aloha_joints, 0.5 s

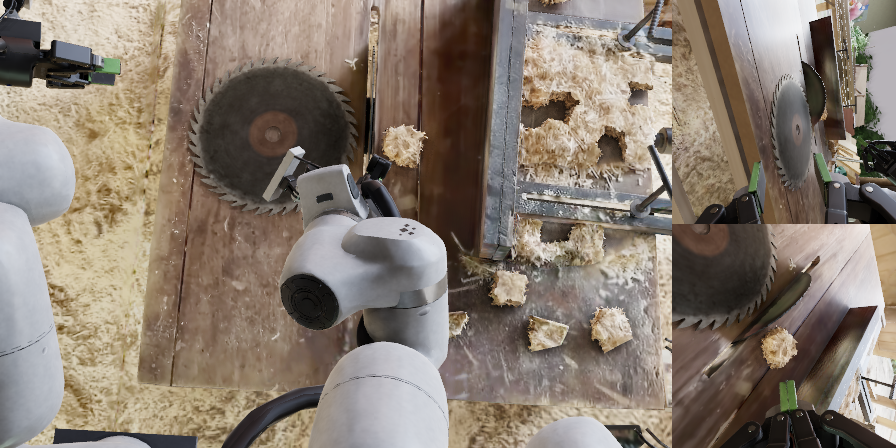R joints -56 -36 96 -150 -46 174 30, 449 -41 142, 68 -21 -71, 62 -35 70, 1. L joints 7 55 27 -88 -77 81 65, 615 376 82, 12 -92 -38, -7 -39 92, 50. Camera 66 -9 1215, 28 2 -96, 6 -100 0
[0.128, 0.954, 0.479, -1.538, -1.351, 1.408, 1.134, 0.57, -0.981, -0.628, 1.670, -2.611, -0.795, 3.042, 0.519, 0.01]

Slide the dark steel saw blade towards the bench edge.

[0.336, 1.357, 0.310, -1.048, -1.420, 1.184, 0.978, 0.58, -1.128, -0.929, 1.876, -2.496, -0.852, 3.185, 0.521, 0.00]
